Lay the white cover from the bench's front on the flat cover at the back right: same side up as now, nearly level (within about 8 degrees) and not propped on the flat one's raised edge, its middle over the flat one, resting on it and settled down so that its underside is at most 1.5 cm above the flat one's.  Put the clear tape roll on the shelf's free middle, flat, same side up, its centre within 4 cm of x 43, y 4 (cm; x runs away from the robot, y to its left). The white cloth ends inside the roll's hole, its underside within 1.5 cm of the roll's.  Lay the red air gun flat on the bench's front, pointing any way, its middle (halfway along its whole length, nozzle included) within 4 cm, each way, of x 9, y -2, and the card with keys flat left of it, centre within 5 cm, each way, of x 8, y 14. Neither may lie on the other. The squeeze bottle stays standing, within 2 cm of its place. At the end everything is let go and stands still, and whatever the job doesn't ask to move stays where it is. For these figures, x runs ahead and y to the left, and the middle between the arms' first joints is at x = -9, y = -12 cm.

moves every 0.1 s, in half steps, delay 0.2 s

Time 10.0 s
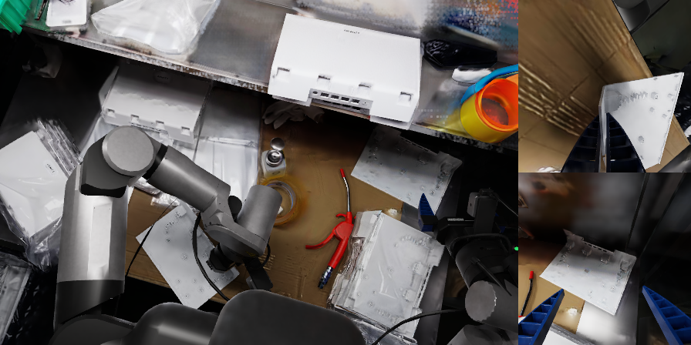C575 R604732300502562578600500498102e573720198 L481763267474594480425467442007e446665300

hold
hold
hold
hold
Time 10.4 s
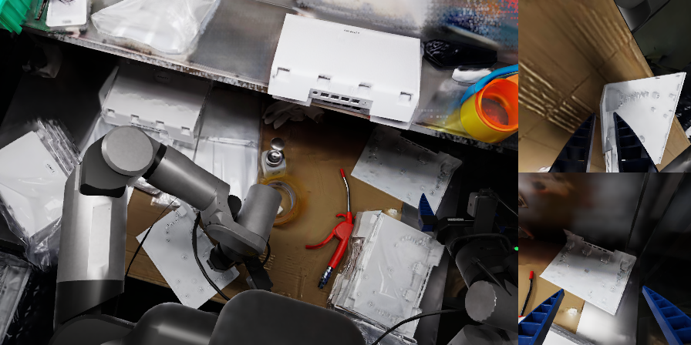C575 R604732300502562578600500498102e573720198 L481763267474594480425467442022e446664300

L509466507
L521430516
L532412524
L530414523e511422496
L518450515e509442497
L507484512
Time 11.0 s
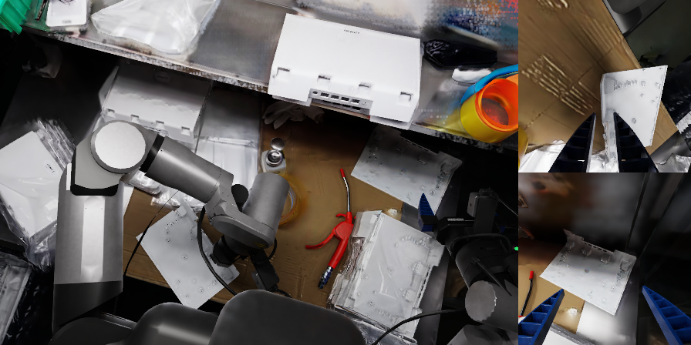C575 R604732300502562578600500498102e573720198 L484752269473594479426466442022e446658300

hold
hold
hold
L501500497499496498500e494500500
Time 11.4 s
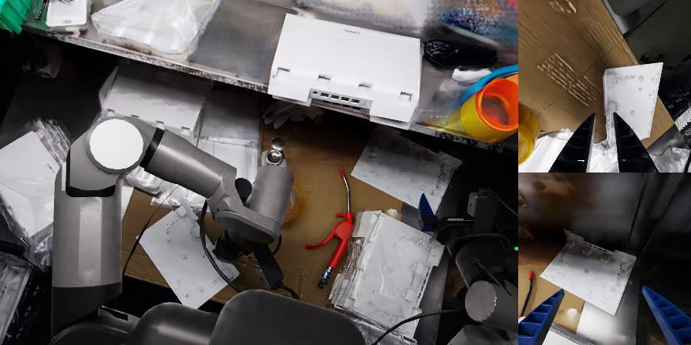C575 R604732300502562578600500498102e573720198 L486746271474594480425467442022e447651300

L507500491495490493500e481504501
L515500482489482487500e465510502
L524498474482472481500e447514501
L531496474478462476500e431518498
L537490478476454470500e414520493
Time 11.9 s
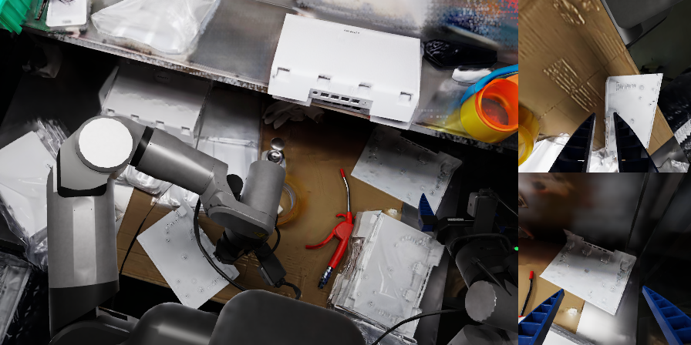C575 R604732300502562578600500498102e573720198 L487746269480595475428468438022e444652300

L539480490477446468500e403520485
L541472506477438466500e395518475
L538464527477432466500e388516463
L526460552479426467500e388508450
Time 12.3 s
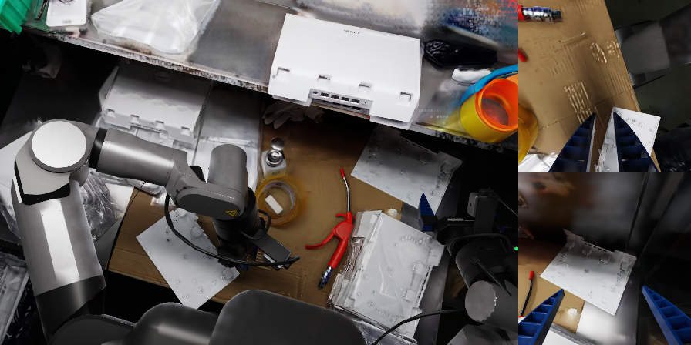C575 R604732300502562578600500498102e573720198 L495743265511590458445470422022e427655298

L510456578484422468500e386498436
L488454600490418472500e392486423
L463454618495416474500e402472415
L435454629499418479500e416458407
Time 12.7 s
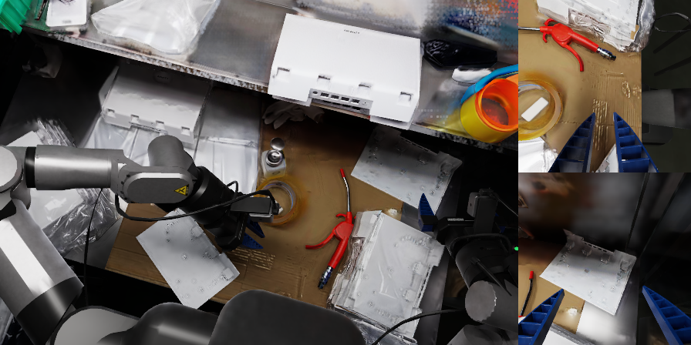C575 R604732300502562578600500498102e573720198 L501733279560574468491466406022e401656286

L407456633503418486500e432444404
L385454628509420490500e449432404
L367452618513426495500e468422407
L356448605518430502500e488416415
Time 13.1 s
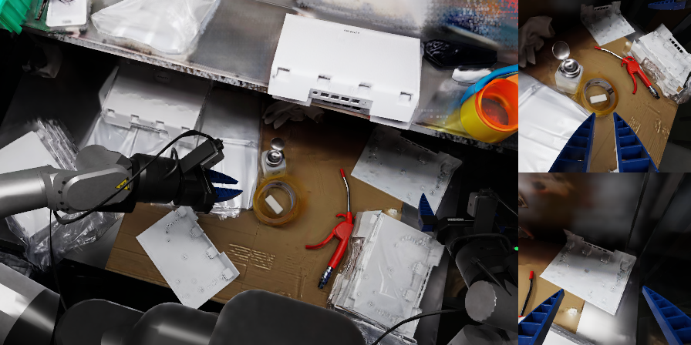C575 R604732300502562578600500498102e573720198 L489724304577564506536464414022e386649270

L354444589519436506500e506410423
L359444569519444510500e522410438
L370440557521452511500e535412451
L386438543521460516500e543420461
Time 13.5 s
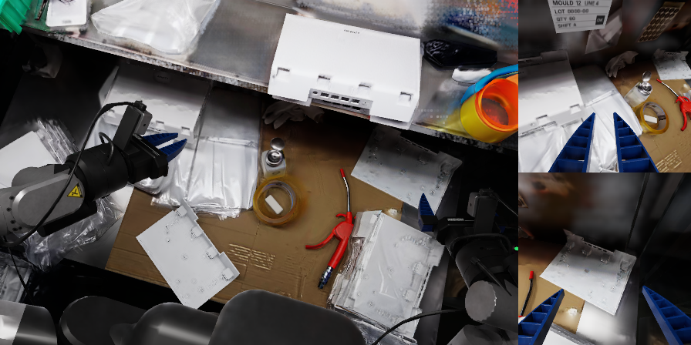C575 R604732300502562578600500498102e573720198 L460713327562559552575473440022e382631251

L402440530519468516500e546428470
L423444522518474515500e548438480
L440452516516480513500e545450490
L457462510511484511500e538462494
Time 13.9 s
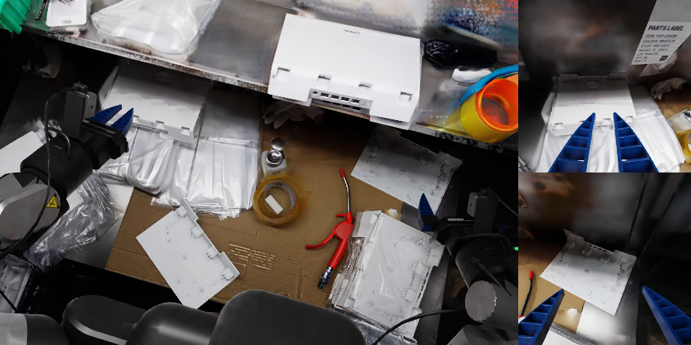C575 R604732300502562578600500498102e573720198 L433698338534552578594490466022e391613242

L470472507508490510500e531474497
L486484503504496505500e517486500
L498496501e507494502
hold
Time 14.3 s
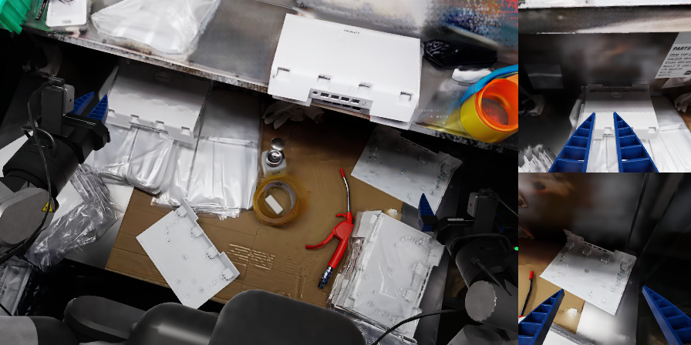C575 R604732300502562578600500498102e573720198 L424690340522548585597499476022e398606241

hold
hold
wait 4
L491460510506492500540
L482420520513486500540
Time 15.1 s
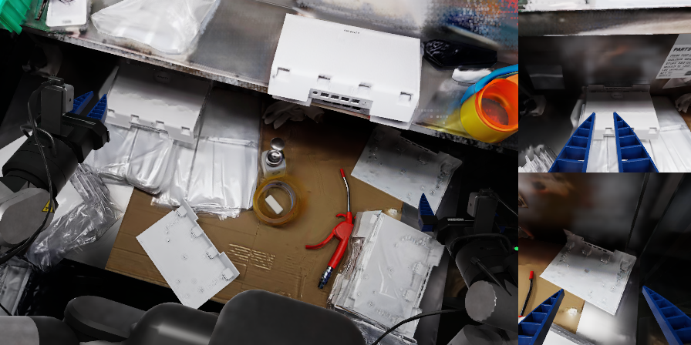C575 R604732300502562578600500498102e573720198 L424690340521547585597500476022e400605240

L480396527517486500525
L480396527516484498506
L480400539515484499500
L483408547513486500500
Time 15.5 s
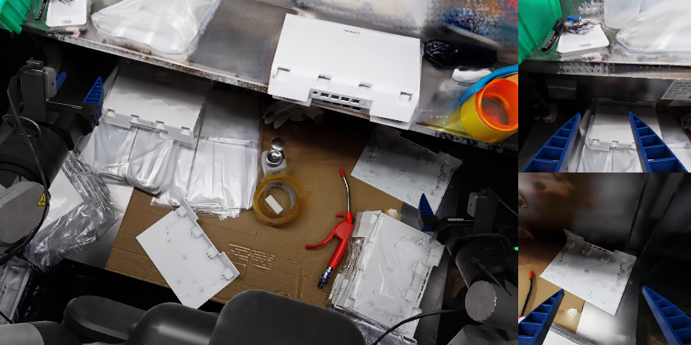C575 R604732300502562578600500498102e573720198 L420675344513540591599500486061e406600235

L488418564509484501500
L493428577504484500500
L500462547503492501500
L500490513
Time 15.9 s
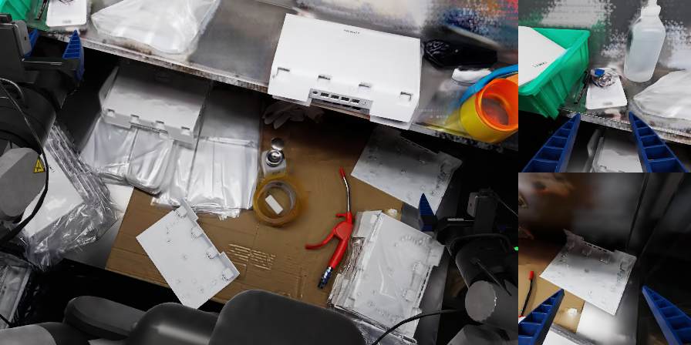C575 R604732300502562578600500498102e573720198 L417656355502533594600500498062e415595235

hold
hold
hold
R491498505501498502500e501500502
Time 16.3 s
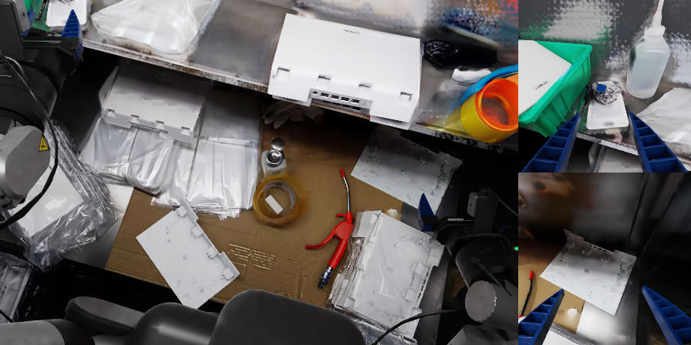C575 R604732300502562578600500498102e573720198 L417653359500532595600500500062e420594238

R467496521502494506500e502500512
R432490540502486512500e505500524
R396484554502478516500e507498536
R365480561501472521500e507496547
R337476561500466523500e506494555
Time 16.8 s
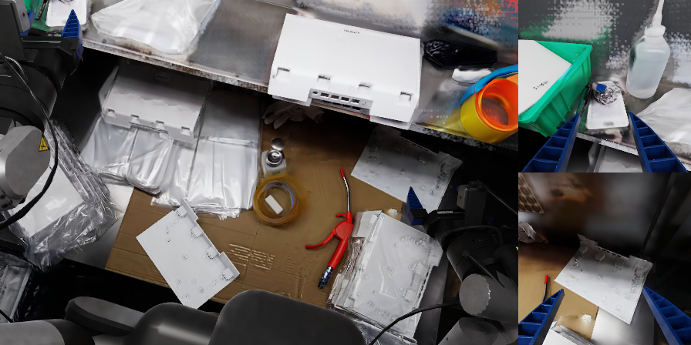C575 R594731306493561579600506504102e573720202 L417653359500532595600500500062e420594238

R316474549496460523500e507490564
R299472532491456522500e508484567
R291474512486454520500e506480573
R292482486482454515500e504476573
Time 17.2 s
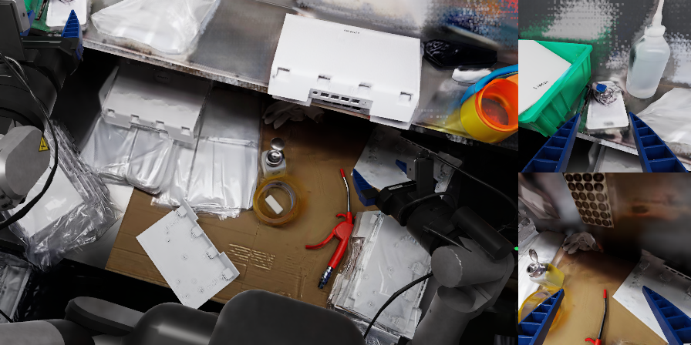C575 R559726316463558572593524528102e574718213 L417653359500532595600500500062e420594238

R299492460478452508500e502472574
R315506432473452502500e500468575
R338518415468456495500e497464572
R367532400465460487500e495462568
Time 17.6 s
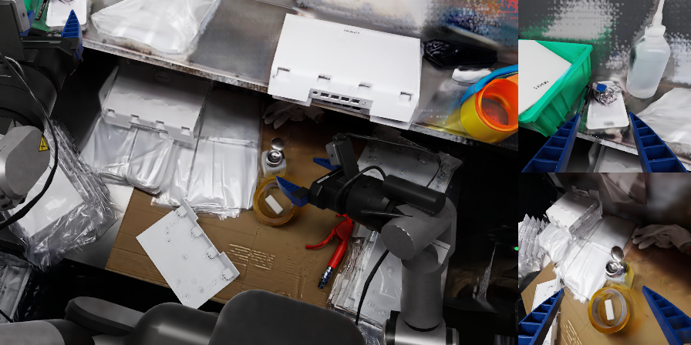C575 R516723311436562546576540551102e575714227 L417653359500532595600500500062e420594238

R398542393467464480500e496458563
R432552391468468476500e496458557
R462558397470474471500e495458551
R489560406472480466500e494458547
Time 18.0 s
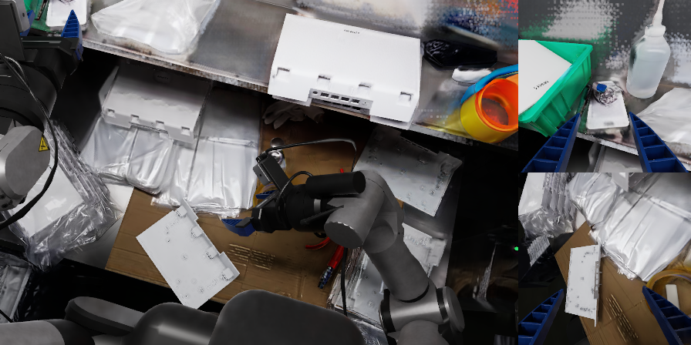C575 R490730290434575510565549558102e574706241 L417653359500532595600500500062e420594238

R507556416474484465500e494460541
R521552430479488467500e494464534
R528546445484492470500e495468527
R531536457488494473500e498474522
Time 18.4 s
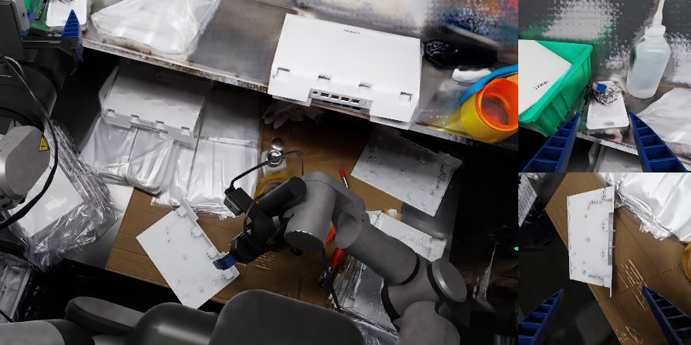C575 R487740272451586488567547557102e573699249 L417653359500532595600500500062e420594238

R526524471490496480500e497480516
R519514487496498489500e499488509
R509508497e501496504
R504502499
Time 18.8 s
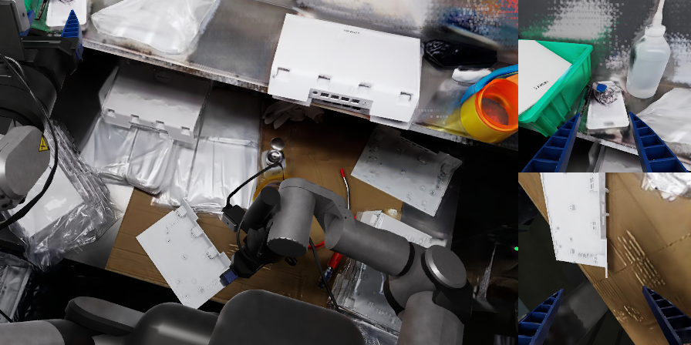C575 R492748262468592477573540556102e572693254 L417653359500532595600500500062e420594238

hold
hold
hold
R488516509500500500469
R474534516500500500469
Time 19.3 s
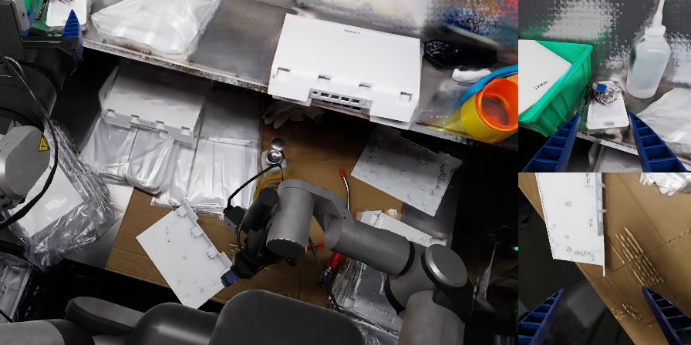C575 R493748262469592476573539556102e571693254 L417653359500532595600500500062e420594238

R464540518497500499460
R464540518497498499466e466492517
R469540514500498500463e471492515
R478540508501498497477
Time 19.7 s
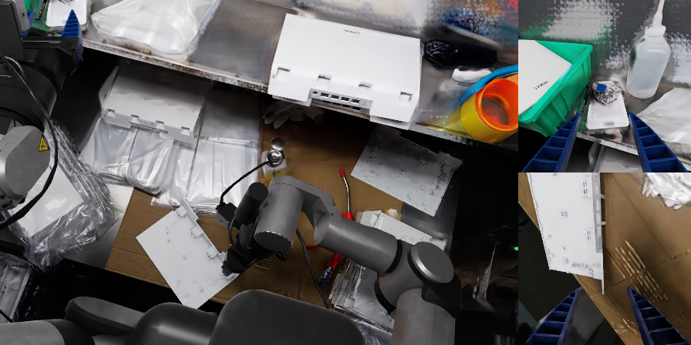C575 R488755265469592476573539556054e567694255 L417653359500532595600500500062e420594238

R480538497500500500490
R482538492
R492524490498500501475
R496508495497500499475
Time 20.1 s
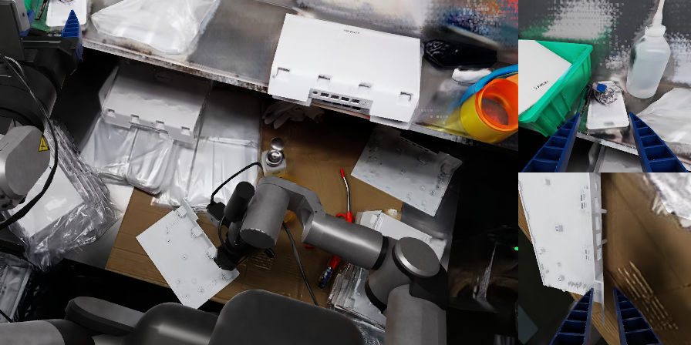C575 R483763266470592476573538557024e562694257 L417653359500532595600500500062e420594238

R497502499500500500489
hold
hold
hold
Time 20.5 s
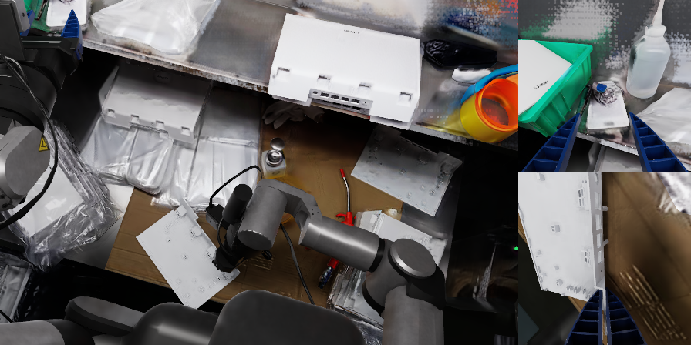C575 R482764265470592476573539556003e561695257 L417653359500532595600500500062e420594238

R500456500
R500412500
R496386506e509438535
R498388505e508428538
R500434511
R499478509
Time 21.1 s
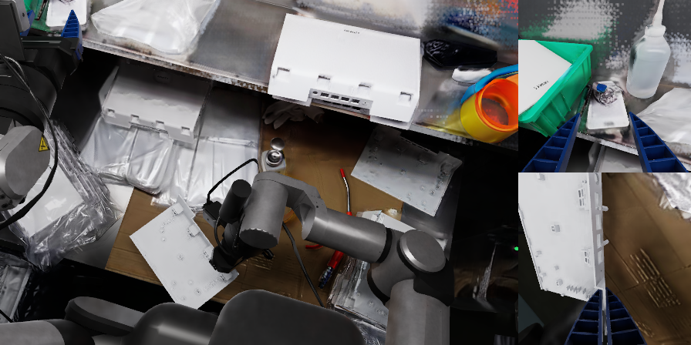C575 R482751264470592474573540555003e563689260 L417653359500532595600500500062e420594238

hold
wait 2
R508468510500516500497
R515440518500532500497
R517428523503536501497
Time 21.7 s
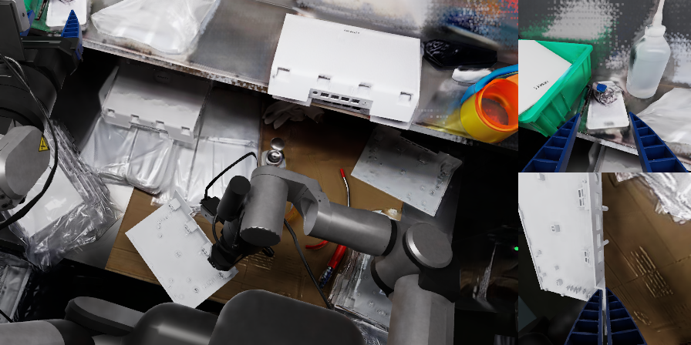C575 R483741265470592476575539554003e564683263 L417653359500532595600500500062e420594238

R517428523503536501497
R518432525503536501497e537452503
R520436525503536501497e537450501
R524452530503536501497
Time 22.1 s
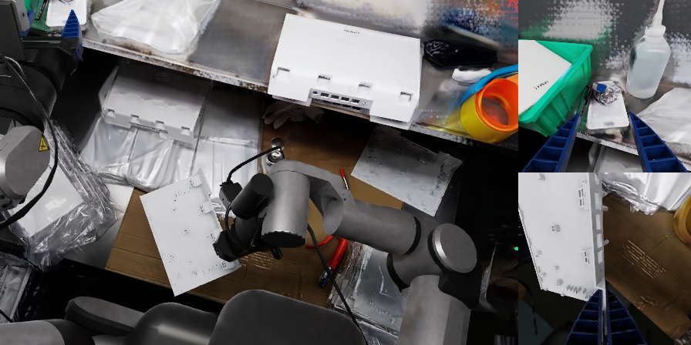C575 R487728269464592485587539532003e571678263 L417653359500532595600500500062e420594238

R524464530503536501497
R528476530502538499497
R529484532502536499497
R532488533501536502497
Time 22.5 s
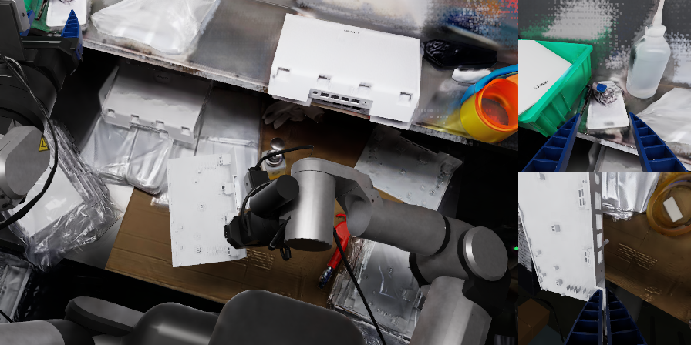C575 R492719275462592496592538506003e578671262 L417653359500532595600500500062e420594238

R532488533501538502497
R534490534502538499497e532484484
R536492534503536501497
R540494534502536499497
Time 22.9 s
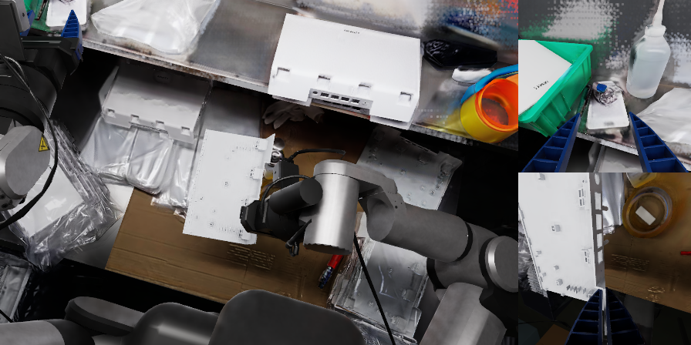C575 R498716282462592507590538480003e584669259 L417653359500532595600500500062e420594238

R542496533500538500497
R543494535500538500497
R543496535500538500497
R545496535502536499497
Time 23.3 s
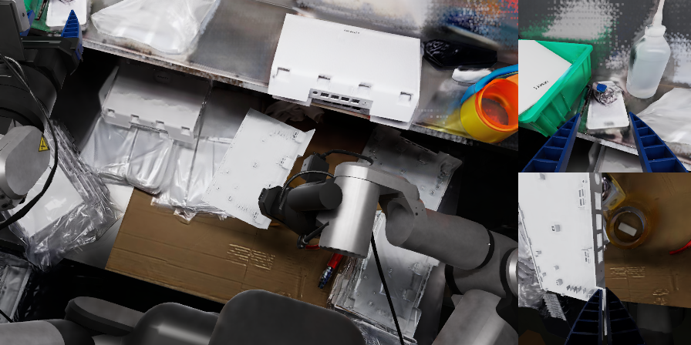C575 R506715288465592516583538459003e589667256 L417653359500532595600500500062e420594238

R548498531502536499497
R550498532500538500497
R552500532500538500497
R554500531502538499497
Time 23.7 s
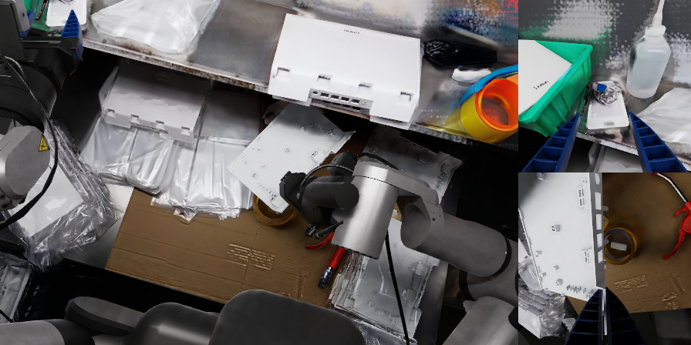C575 R516714295472592526566538435003e594666252 L417653359500532595600500500062e420594238

R554500529500538500497
R553506527500538500497
R556514530502538499497
R556524524500538500497
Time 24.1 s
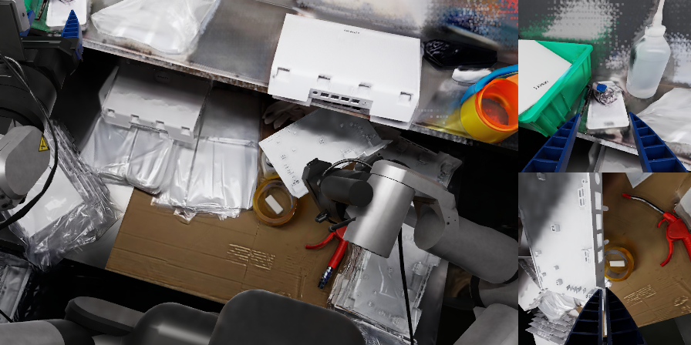C575 R527715302480592533544539419003e597665249 L417653359500532595600500500062e420594238

R557534521498538501497
R558538519499538498497
R558540519499538498497
R555542516498536501497
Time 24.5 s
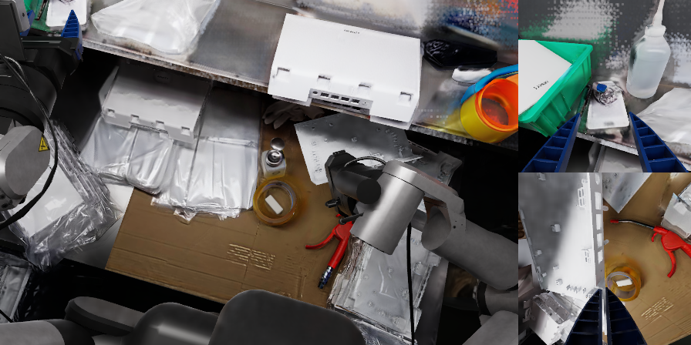C575 R538719307491592538520539410003e600666246 L417653359500532595600500500062e420594238

R557544515498538501497e508508488
R556546513499538498497e505508490
R555546511499538498497
R551548506498538501497
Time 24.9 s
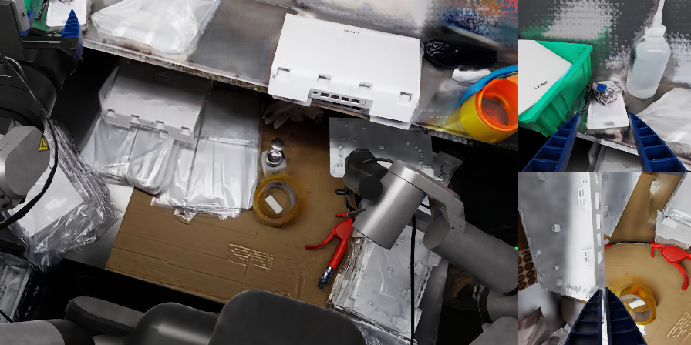C575 R550727311501592539494539408003e601669243 L417653359500532595600500500062e420594238

R551550505498538501497
R546552504497534499497
R541554502497530499497
R528560496500520500497
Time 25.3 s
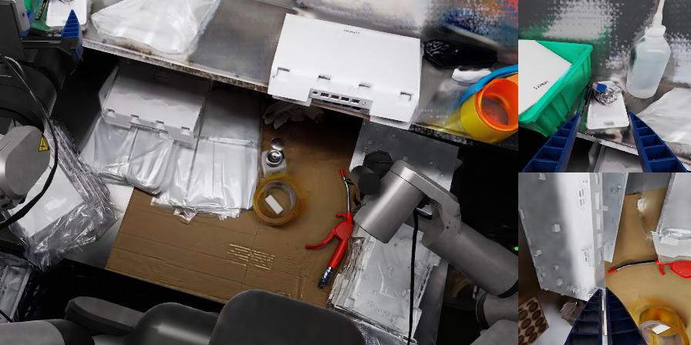C575 R561737313512592537468539414003e601673242 L417653359500532595600500500062e420594238

R516566492500512500497
R506566487498506501497
R500556489
R500546489
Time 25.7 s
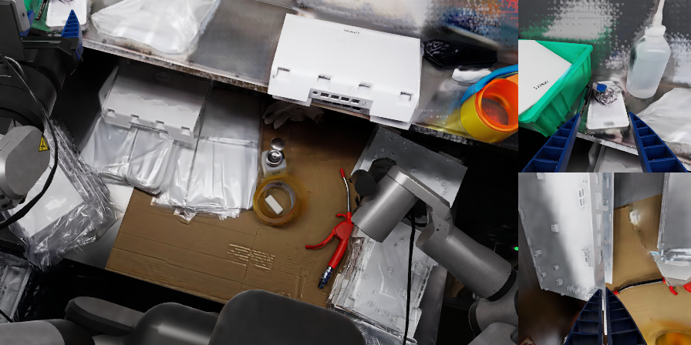C575 R566748313518592535457540419003e601678240 L417653359500532595600500500062e420594238

R499528492
R498522494
R497522497
R498526494
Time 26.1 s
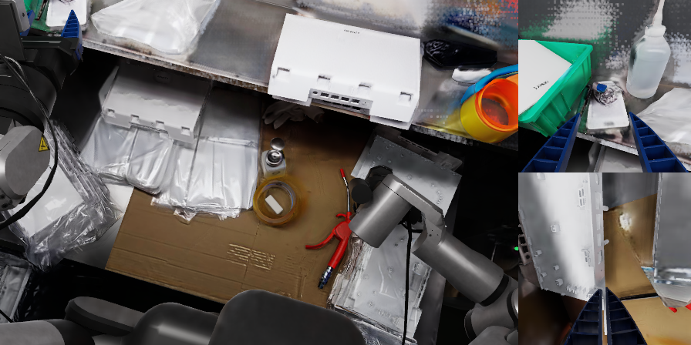C575 R567755311518592535456539419003e600682238 L417653359500532595600500500062e420594238

R499522496
R497516497
R497514497
R497514497
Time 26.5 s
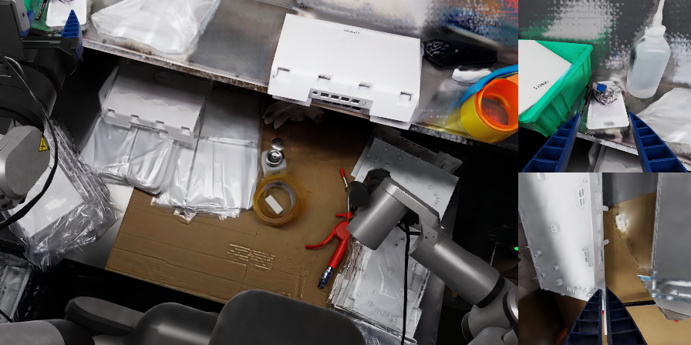C575 R567760311518592535456539419003e600684238 L417653359500532595600500500062e420594238

R499514496
R497514499
R497510499
R497504499
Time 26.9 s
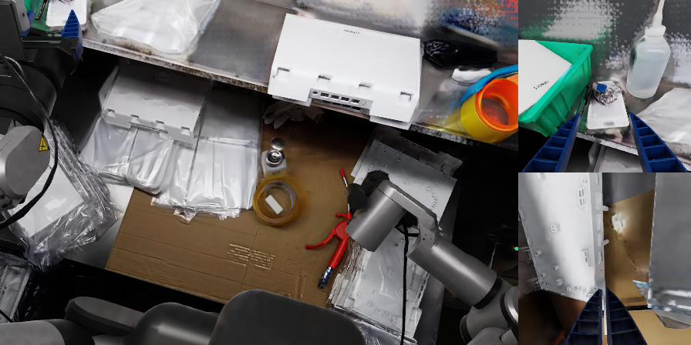C575 R566762310518592535456539419003e599685237 L417653359500532595600500500062e420594238

hold
hold
R498502501500500500514
R498502501500500500513
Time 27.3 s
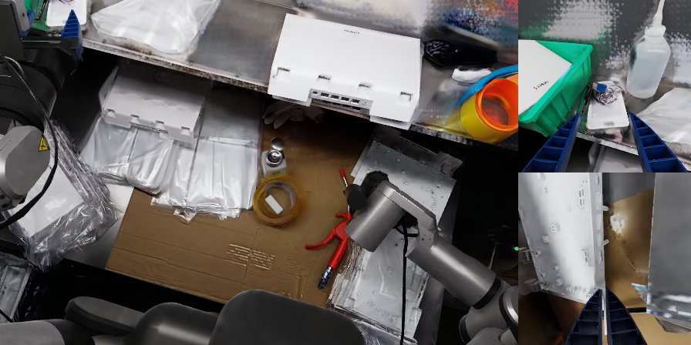C575 R566763310518592535456539419003e599685237 L417653359500532595600500500062e420594238

R500502500500500500509
hold
hold
hold
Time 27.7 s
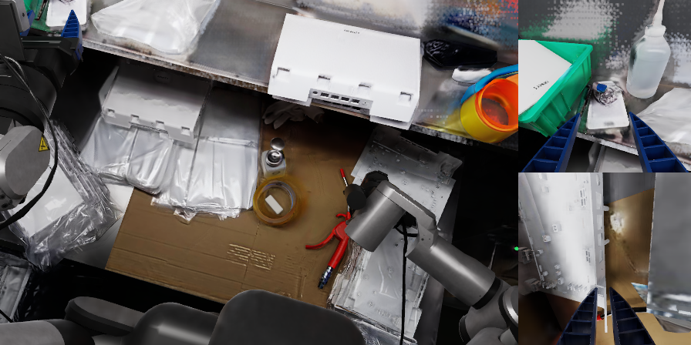C575 R566763310518592535456539419014e599685237 L417653359500532595600500500062e420594238

R491468486
R481434473
R466414478502498499513
R460416483502498499513
R455416487503498501517
R450416487503498501511
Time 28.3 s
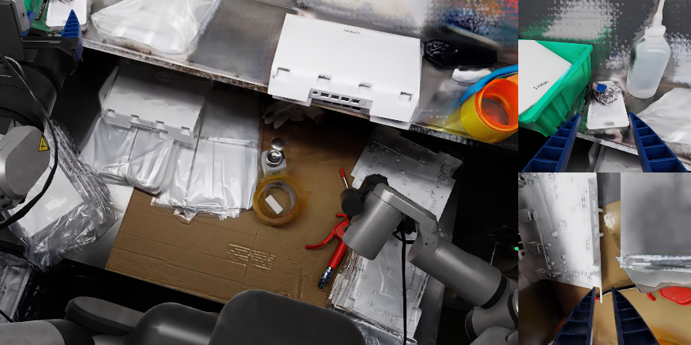C575 R563753305518592534456538419020e601682238 L417653359500532595600500500062e420594238

R468450495503498501506
R486482503e498482511
Re501486504
hold
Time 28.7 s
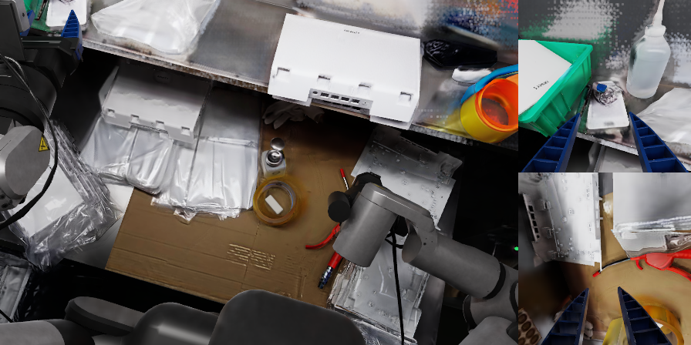C575 R555739303517592535456539419037e599677243 L417653359500532595600500500062e420594238

hold
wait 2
L501514519
L501526536501504502500
L501534542
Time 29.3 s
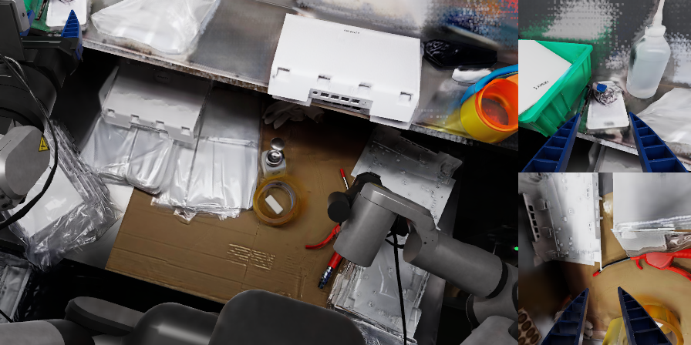C575 R555738303518592535456539419037e599676244 L417653360500532595600500500062e419594240

L501532542502504499500
L502536535e477524547
L502540529
L502524516499502498460
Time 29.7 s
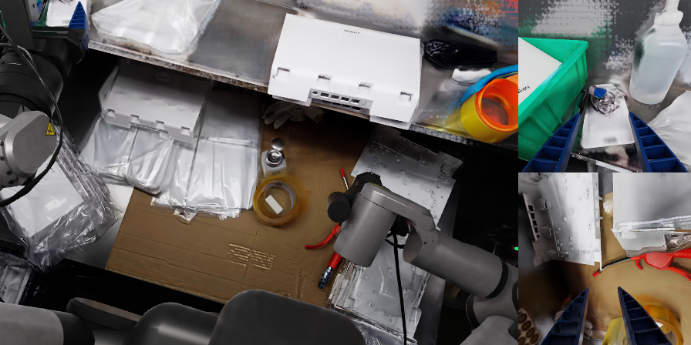C575 R555738303518592535456539419037e599676244 L417659368502531595600501498062e416597249

L501508504500502500460
L501500502500500500460
L500500500500500500460
L502500499500500500460
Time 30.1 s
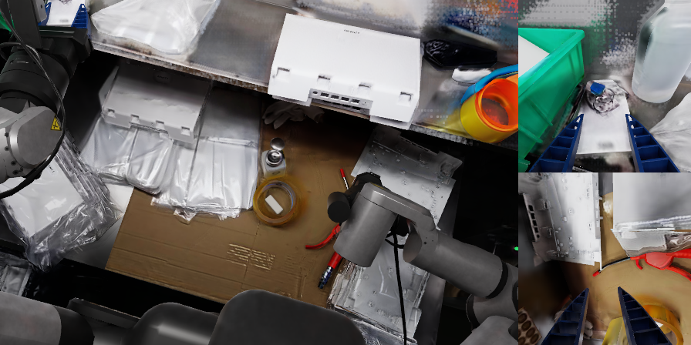C575 R555738303518592535456539419037e599676244 L417664371503531595600500497051e413600253

L506476464500510500490
L511452426500518500490
L510434413504520499490
L510432413506520498490
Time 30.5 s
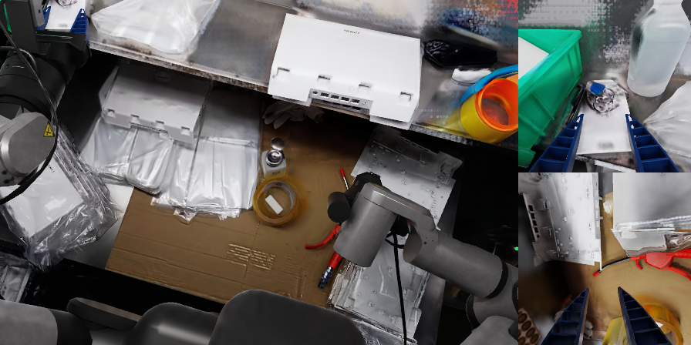C575 R555738303518592535456539419037e599676244 L418663368506532594600501494051e412600250

L511432415506520498490
L513432414506520498490
L512430412507520495490
L512430412507520497490
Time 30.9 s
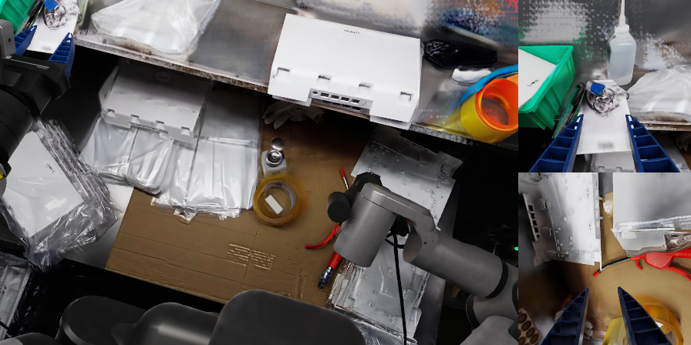C575 R555738303518592535456539419037e599676244 L420650347521532592597501477051e398607221

L513430414506520498490
L510430413505520496490
L503452450506512498490
L500478487506502498490
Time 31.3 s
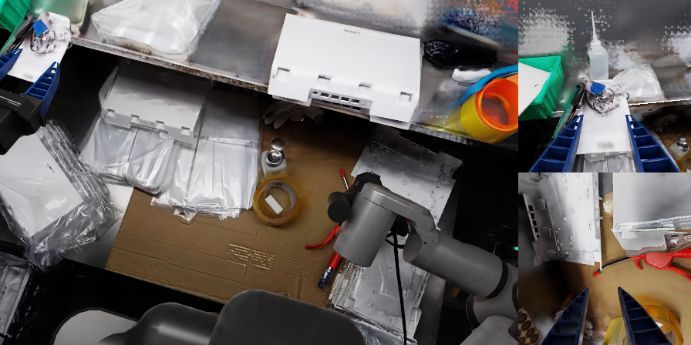C575 R555738303518592535456539419037e599676244 L423638329535531588593501463051e388625204

hold
hold
hold
hold
